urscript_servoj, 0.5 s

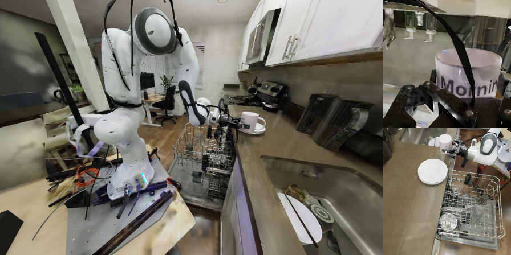R joints -34 12 30 -140 -122 101 147, 567 -245 110, 48 -88 0, 87 48 -9, 82. Camera -19 -501 362, 53 72 -45, 81 -58 1
servoj([-0.5963, 0.2053, 0.5322, -2.4384, -2.1255, 1.7613, 2.5652])
rq_move(19)

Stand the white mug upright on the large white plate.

servoj([-0.5705, 0.1822, 0.5298, -2.3595, -2.0816, 1.8212, 1.5122])
rq_move(132)
